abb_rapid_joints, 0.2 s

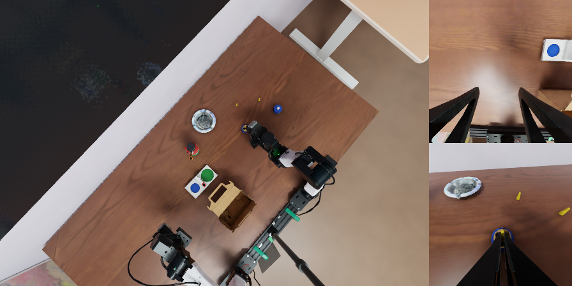R joints -5 108 28 50 0 1, 407 -290 41, 85 -8 -51, -10 -100 0, 7. L joints 5 89 78 -64 1 6, 328 284 183, 25 1 -97, -1 -100 -1, 62. Camera 358 -5 1345, 10 -9 -99, -75 -66 -1
T_ROB_R: MoveAbsJ [-4.5,108.4,27.5,49.7,-0.4,0.8], vmax, fine, tool0;
T_ROB_R: g_MoveTo 6.9;
T_ROB_L: MoveAbsJ [5.4,89.1,78.1,-64.3,1.2,6.4], vmax, fine, tool0;
T_ROB_L: g_MoveTo 61.9;

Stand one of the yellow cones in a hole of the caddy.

T_ROB_R: MoveAbsJ [-4.7,106.3,27.4,47.5,-0.5,0.6], vmax, fine, tool0;
T_ROB_R: g_MoveTo 2.1;
T_ROB_L: g_MoveTo 60.7;
